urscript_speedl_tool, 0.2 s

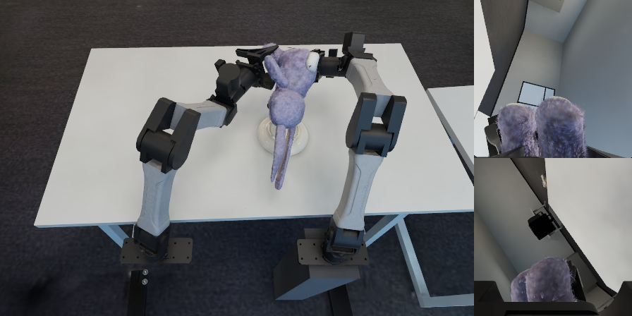R 171 611 689, -91 26 33, 3 82 -56, 43. L 129 577 682, 62 -12 77, -33 -94 12, 74. Camera 846, 1 86 51, 100 -1 0

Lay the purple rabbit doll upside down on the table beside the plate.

speedl(in_tool([0.005, -0.002, -0.008, -0.02, 0.00, -0.02]), a=5) # right
rq_move(255) # right
speedl(in_tool([-0.002, 0.002, 0.001, -0.01, -0.02, 0.01]), a=5) # left
rq_move(0) # left
